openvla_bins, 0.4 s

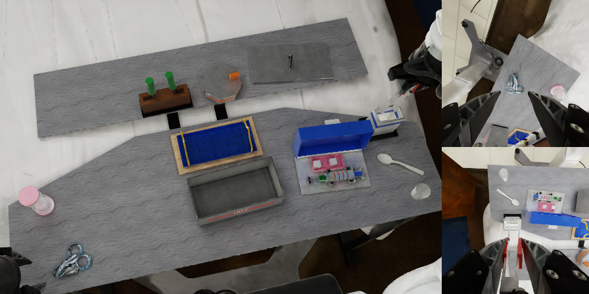R 383 -122 906, -1 36 93, -98 19 -8, 27. L -365 247 872, 23 16 96, -65 -71 27, 52. Camera 1143, 0 -36 -93

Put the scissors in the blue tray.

129 128 128 127 130 127 79 131 130 141 128 128 126 163
